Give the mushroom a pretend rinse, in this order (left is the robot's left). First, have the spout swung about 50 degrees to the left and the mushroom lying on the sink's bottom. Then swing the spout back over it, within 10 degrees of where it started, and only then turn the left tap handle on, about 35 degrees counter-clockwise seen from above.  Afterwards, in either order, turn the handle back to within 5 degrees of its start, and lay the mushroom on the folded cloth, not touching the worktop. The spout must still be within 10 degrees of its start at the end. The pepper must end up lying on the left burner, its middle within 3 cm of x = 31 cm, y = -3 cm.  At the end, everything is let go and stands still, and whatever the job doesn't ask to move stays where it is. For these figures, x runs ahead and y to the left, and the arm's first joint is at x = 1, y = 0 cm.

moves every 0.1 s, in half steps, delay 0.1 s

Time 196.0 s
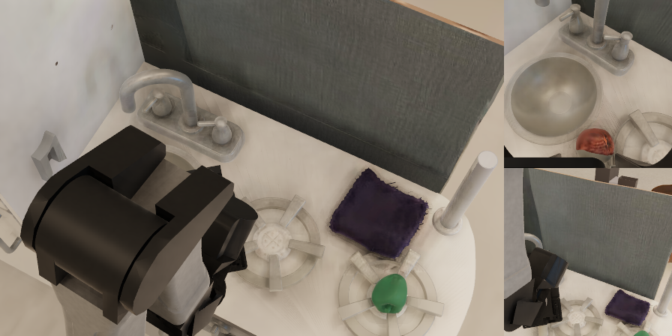C565 R480735330490571570599497517061

R513510521500504494500
R511506519502504494500
R511504517502504494496
R511502517502504494500
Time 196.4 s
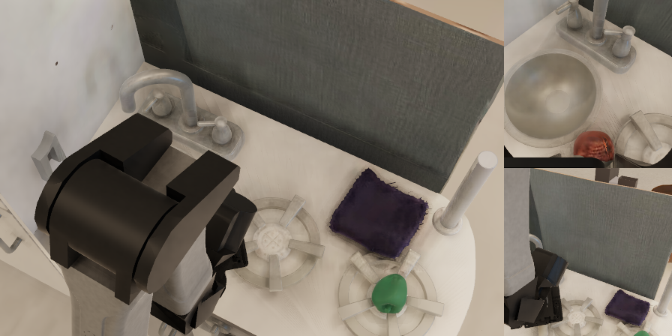C565 R480737330491573567598497517061

R511500519504504494500
R511502519502504496500
R509500518
R509500518504502496500
